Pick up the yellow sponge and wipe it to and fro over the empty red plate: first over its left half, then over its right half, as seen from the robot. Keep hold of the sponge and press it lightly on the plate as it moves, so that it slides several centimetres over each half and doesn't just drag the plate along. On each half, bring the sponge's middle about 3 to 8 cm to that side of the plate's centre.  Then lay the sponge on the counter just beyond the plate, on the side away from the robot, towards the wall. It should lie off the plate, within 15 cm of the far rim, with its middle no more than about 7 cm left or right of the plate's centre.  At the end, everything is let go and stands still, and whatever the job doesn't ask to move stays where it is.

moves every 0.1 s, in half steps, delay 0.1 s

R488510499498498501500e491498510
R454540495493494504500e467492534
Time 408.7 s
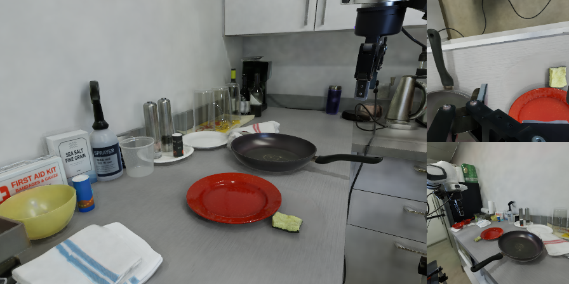C519 R576525381506599511439512421085e678445318

R406584487483488508500e430486569
R361638478476484510500e381486598
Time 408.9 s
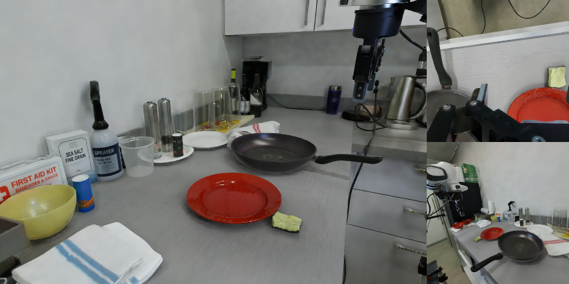C519 R574527381505599510440511420085e676444319

R335690472472482509500e334494611
R331726471478484504500e294512604
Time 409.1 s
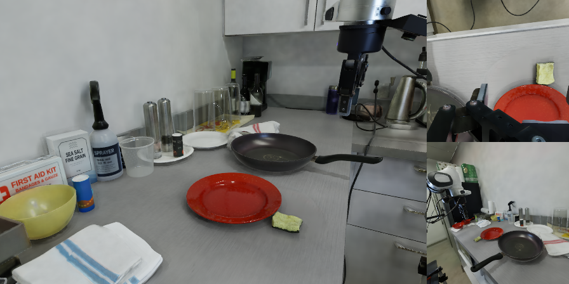C519 R565536379501600505444505418085e670443325

R377670485485490502500e335516570
R391670489492490500500e331532550
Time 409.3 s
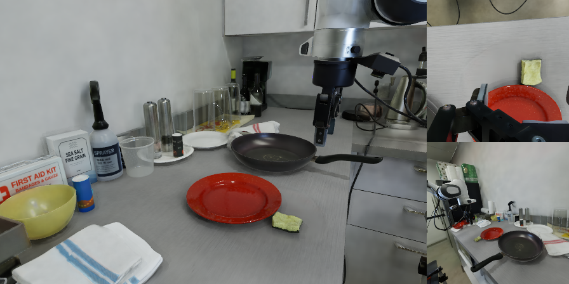C519 R554552376500600500447500415085e658443332

R404658493498492501500e343542529
R416648496501492502500e355548511
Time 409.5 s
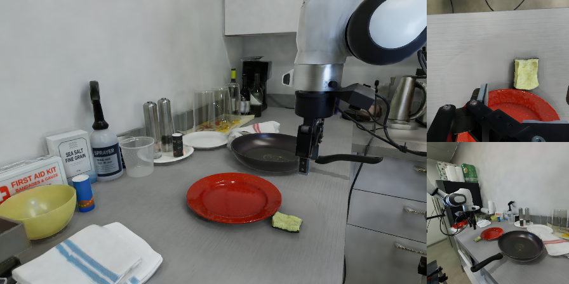C519 R547565375501600498448499414085e646445336

R435618500504494501500e382542498
R457572504504496499500e423530494
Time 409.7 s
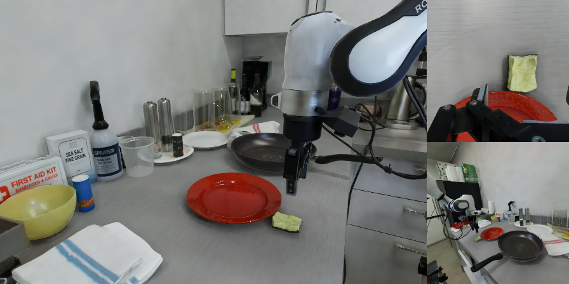C519 R542577373501600498450499413085e636448337

R471528508
R480500511
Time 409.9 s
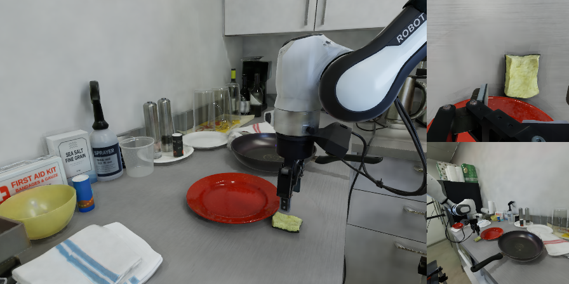C519 R540584373502600500451501413085e629451337

R485488508
R490490505
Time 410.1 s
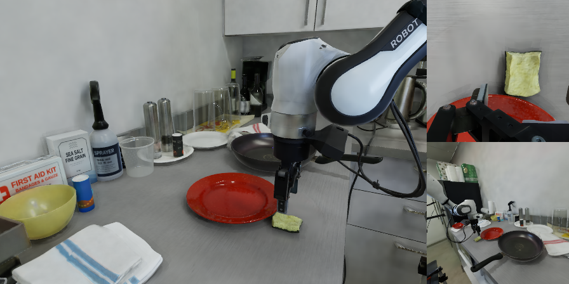C519 R539584374502600500451501413085e628452337

R493492502
R494494498
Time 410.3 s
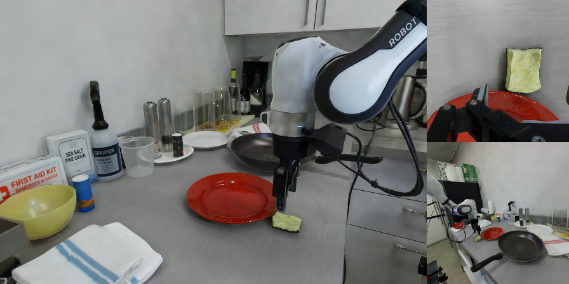C519 R538584374502600500451501413085e628452337

R496496499
hold
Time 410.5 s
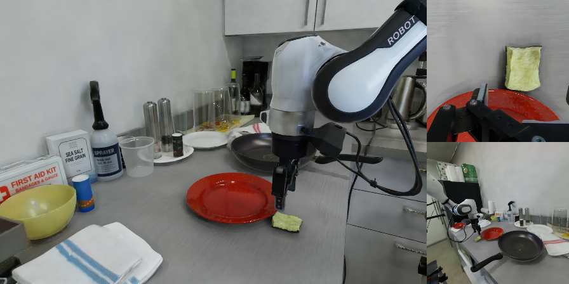C519 R538583374501600500451501413085e628452337

hold
hold
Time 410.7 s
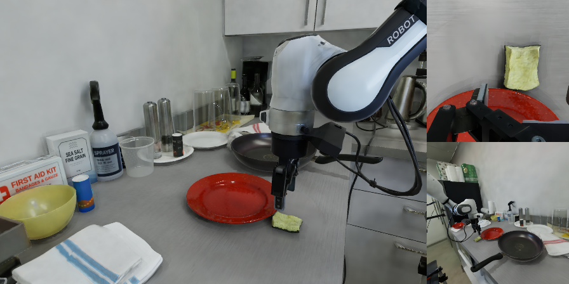C519 R538583374501600500451500413085e628452337

hold
R506520495500496500500
R509538492
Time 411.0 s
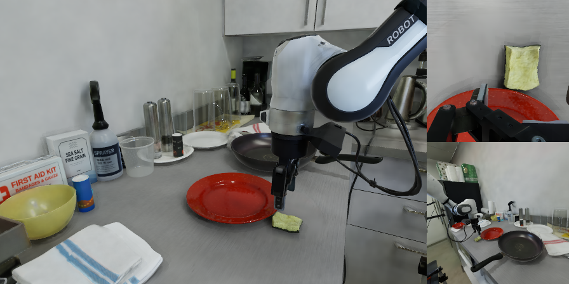C519 R538583374501600500451500413085e628452337

R511550491500494500500
R509548492
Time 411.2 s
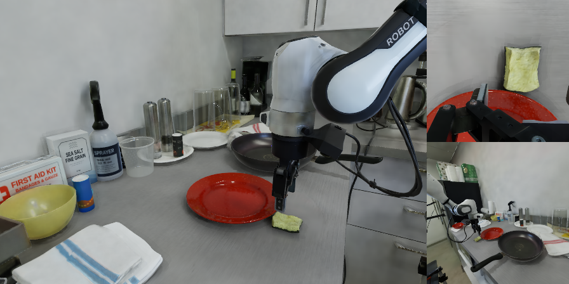C519 R538585374501600500452500412085e627452337

R506546493
R502540494501496502500
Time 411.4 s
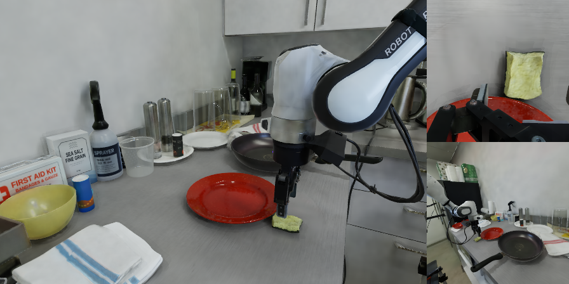C519 R539588374501600500453500412085e626453337

R502536494
R502532492
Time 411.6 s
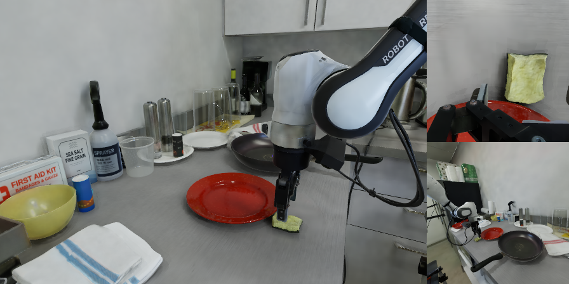C519 R539590374501600500454500411085e625453337

R502530492
R500528492499496502500
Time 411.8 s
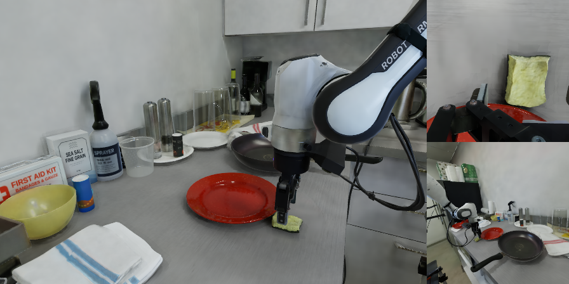C519 R539592374501600500454500411085e624454337

R500530494
R500526494
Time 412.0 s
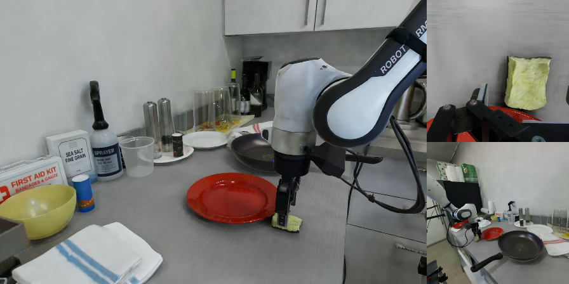C519 R539593373501600500455500411085e623454337

R501522496
R501516496
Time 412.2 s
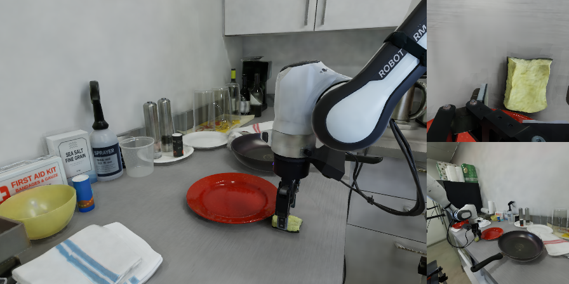C519 R539594373500600500456500410085e622455337

R501512496
R501510496
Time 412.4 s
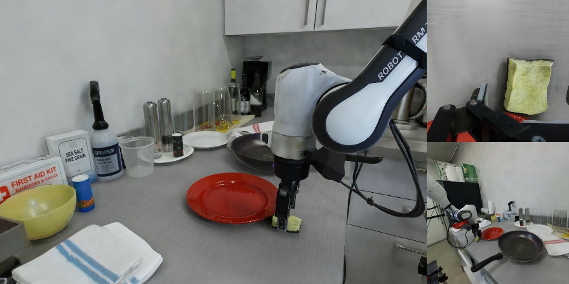C519 R539595373501600500456500410085e622455337

R501510496
R501508496
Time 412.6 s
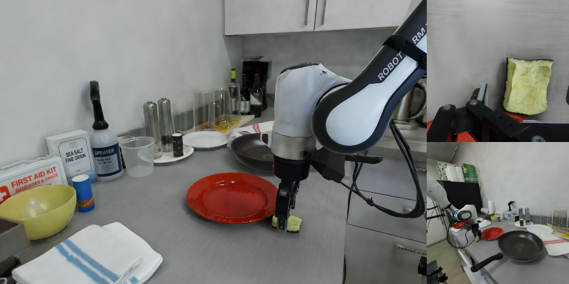C519 R539595373500600500456500410085e622455337

R502506499
hold
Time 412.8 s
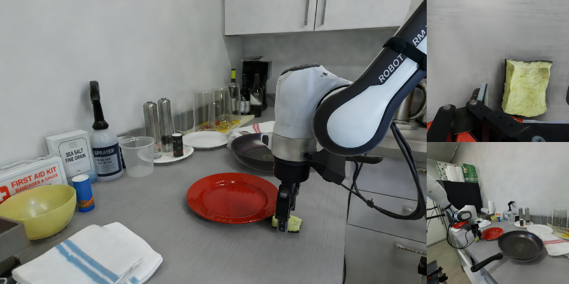C519 R539596373500600500456500410085e621455337

hold
hold
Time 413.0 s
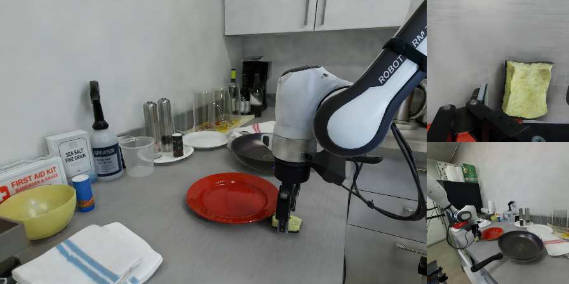C519 R539596373500600500456500410085e621455337

hold
hold
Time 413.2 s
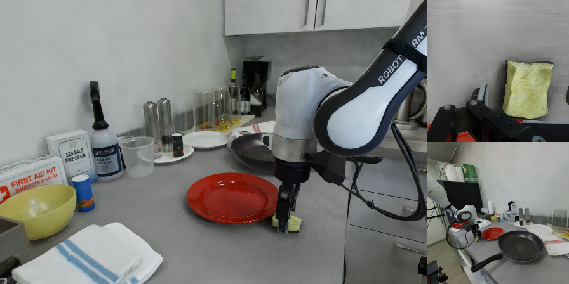C519 R539596373500600500456500410085e621455337

R500498500501500498460
R500498500501500498460
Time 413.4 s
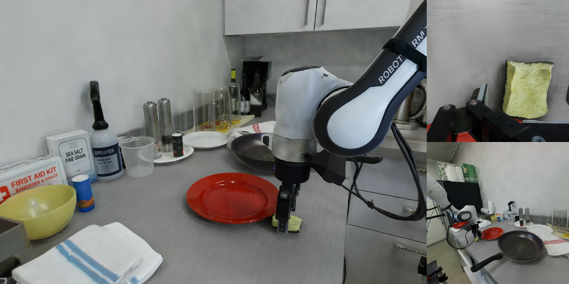C519 R539596373500600500456500410084e621455337

R500498500501500498460
R500498500501500498460
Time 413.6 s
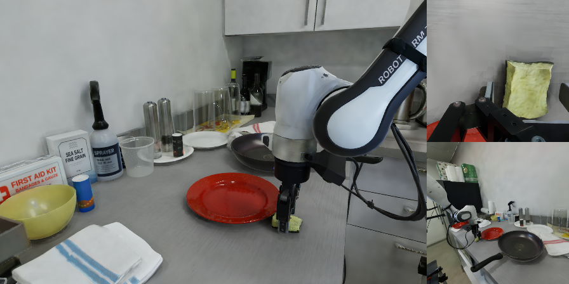C519 R539596373500600500456500410068e621455337

R500498500501500498460
R500498500501500498460
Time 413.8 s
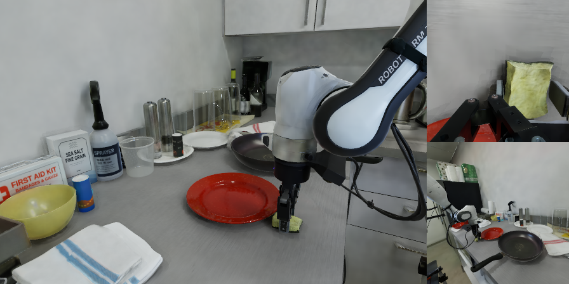C519 R539596373500600500456500410050e621455337

R500498500501500498460
R500498500501500498460
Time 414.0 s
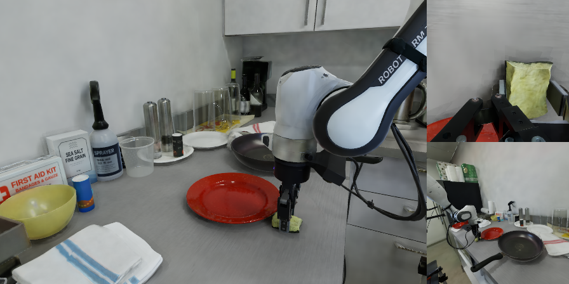C519 R539596373500600500456500410047e621455337

R500498500501500498460
hold
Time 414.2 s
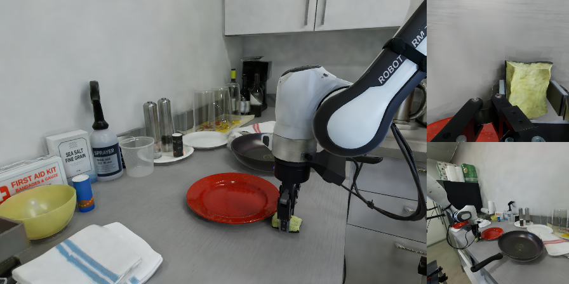C519 R539596373500600500456500410047e621455337

hold
hold
hold
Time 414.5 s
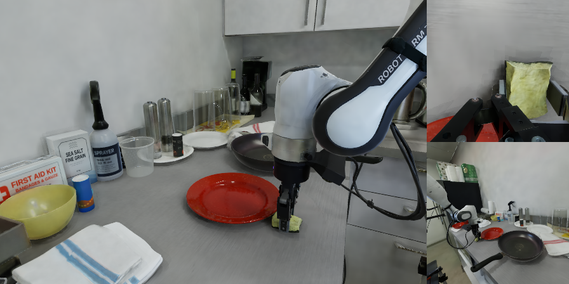C519 R539596373500600500456500410047e621455337

R507470496
R515442490
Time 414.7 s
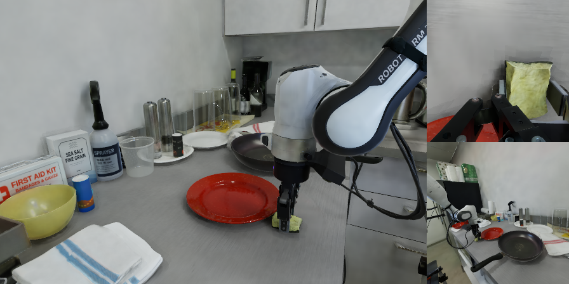C519 R539596373501600500456500410047e622455337

R499408504
R480384517
